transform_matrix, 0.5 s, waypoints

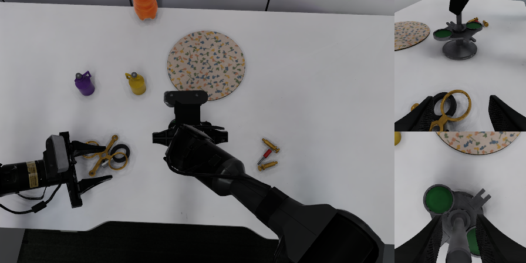R 350 -4 114, 42 2 -91, 5 -100 0, 34. L 285 188 68, 29 -86 -42, -95 -31 -2, 60. Camera 104 -28 872, 31 1 -95, 4 -100 0
right matrix: 0.905 0.054 0.423 0.350 0.051 -0.999 0.020 -0.004 0.423 0.004 -0.906 0.114; gripper: 0.034
left matrix: 0.117 -0.950 0.290 0.285 -0.403 -0.312 -0.860 0.188 0.908 -0.016 -0.419 0.068; gripper: 0.060

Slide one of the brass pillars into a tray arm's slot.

right matrix: 0.917 0.004 0.398 0.325 -0.003 -1.000 0.016 -0.018 0.398 -0.016 -0.917 0.190
